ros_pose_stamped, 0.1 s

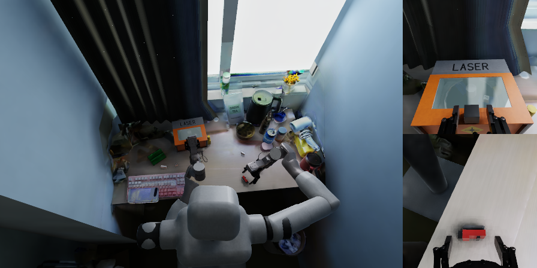R 331 -243 33, -22 54 -81, 92 38 0, 70. L 556 80 122, 93 11 -34, 12 -99 0, 45. Camera -105 27 1335, 50 -1 -87, -5 -100 -2
right_pose: {position: {x: 0.3307, y: -0.2430, z: 0.0329}, orientation: {x: -0.528, y: -0.792, z: -0.173, w: 0.255}}
right_gripper: {position: 0.0702}
left_pose: {position: {x: 0.5555, y: 0.0801, z: 0.1219}, orientation: {x: -0.818, y: -0.050, z: -0.572, w: 0.035}}
left_gripper: {position: 0.0447}

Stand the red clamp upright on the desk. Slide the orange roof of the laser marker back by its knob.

right_pose: {position: {x: 0.3290, y: -0.2397, z: 0.0203}, orientation: {x: -0.528, y: -0.791, z: -0.172, w: 0.256}}
left_pose: {position: {x: 0.5599, y: 0.0828, z: 0.1124}, orientation: {x: -0.818, y: -0.051, z: -0.571, w: 0.036}}
left_gripper: {position: 0.0439}
